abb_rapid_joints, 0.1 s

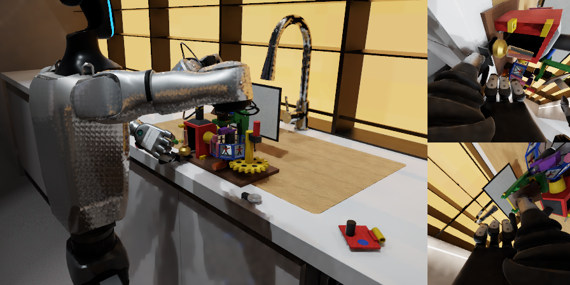R joints -86 -61 82 -42 -52 45 33, 335 -13 212, 69 0 -73, -52 -70 -49, 25, tips -6 -76 142, -4 -116 143, 3 -82 91, 19 -84 92, 32 -91 85. L joints -41 86 -76 -31 98 3 13, 261 96 26, 69 1 -73, 1 -100 0, 14, tips -1 88 136, -1 117 138, 6 89 85, 19 95 85, 32 100 78. Camera -221 -670 378, 60 73 -33, 77 -64 0
T_ROB_R: MoveAbsJ [-86.4,-61.5,81.8,-41.7,-51.8,45.4,33.3], vmax, fine, tool0;
T_ROB_R: g_MoveTo 24.6;
T_ROB_R: Set_thumb [-5.7,-75.8,141.6];
T_ROB_R: Set_index [-4.5,-115.7,142.7];
T_ROB_R: Set_middle [3.4,-82.2,91.0];
T_ROB_R: Set_ring [18.7,-84.1,91.9];
T_ROB_R: Set_little [32.0,-91.0,84.5];
T_ROB_L: MoveAbsJ [-41.4,86.0,-76.4,-30.5,98.1,2.7,12.9], vmax, fine, tool0;
T_ROB_L: g_MoveTo 13.6;
T_ROB_L: Set_thumb [-1.2,88.2,135.5];
T_ROB_L: Set_index [-0.6,117.2,137.6];
T_ROB_L: Set_middle [5.8,88.7,85.1];
T_ROB_L: Set_ring [18.9,95.2,84.5];
T_ROB_L: Set_little [32.3,100.0,78.3];

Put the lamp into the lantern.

T_ROB_R: g_MoveTo 27.7;
T_ROB_R: Set_thumb [-5.6,-76.2,141.5];
T_ROB_R: Set_index [-4.4,-115.3,142.6];
T_ROB_L: MoveAbsJ [-41.8,85.8,-76.3,-29.7,98.1,2.5,13.5], vmax, fine, tool0;
T_ROB_L: g_MoveTo 0.0;
T_ROB_L: Set_thumb [-1.3,88.2,135.6];
T_ROB_L: Set_middle [5.9,88.7,85.2];
T_ROB_L: Set_ring [18.9,95.2,84.4];
